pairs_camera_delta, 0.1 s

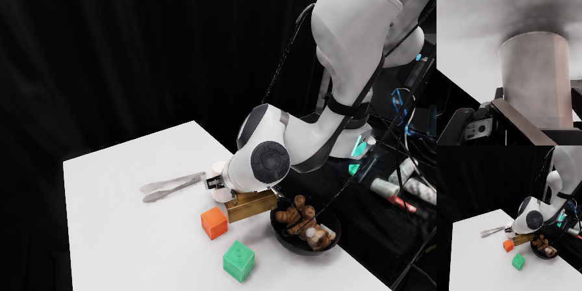R 17 110 697, -22 23 95, -94 23 -27, 72. Camera 556, -3 -82 -57

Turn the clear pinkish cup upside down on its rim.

position x=-18 y=+2 z=+2 rotation rx=+4.3 ry=-1.9 rz=+1.6 grip=-41
